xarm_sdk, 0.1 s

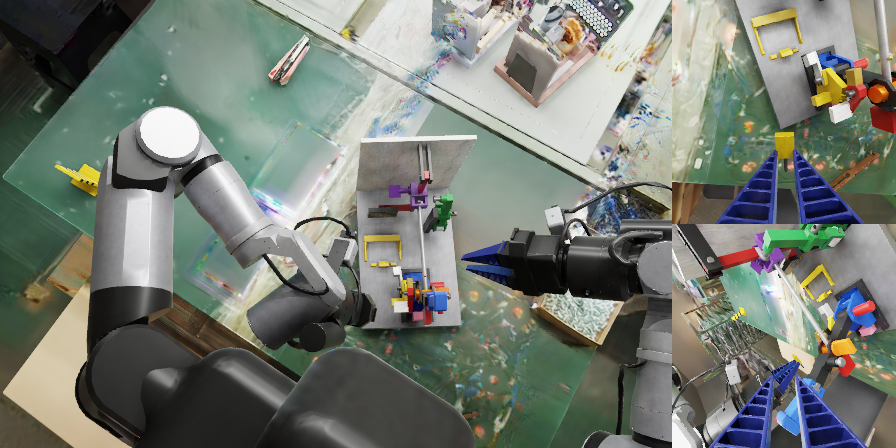R 391 -62 273, -19 76 -62, -19 -65 -74, 23. L 241 67 164, 28 -17 -94, 30 -92 25, 17. Camera 118 25 1130, 24 15 -96, 53 -85 0
right.set_servo_cartesian([391.3, -61.7, 273.4, -129.9, 15.5, 1.4])
right.set_gripper_position(192)
left.set_servo_cartesian([241.3, 67.2, 163.8, 164.9, -12.1, 21.4])
left.set_gripper_position(141)

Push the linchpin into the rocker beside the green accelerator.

right.set_servo_cartesian([388.5, -26.1, 287.7, -128.4, 7.3, 11.8])
right.set_gripper_position(199)
left.set_servo_cartesian([266.9, 83.4, 187.8, 163.2, -17.3, 8.7])
left.set_gripper_position(0)
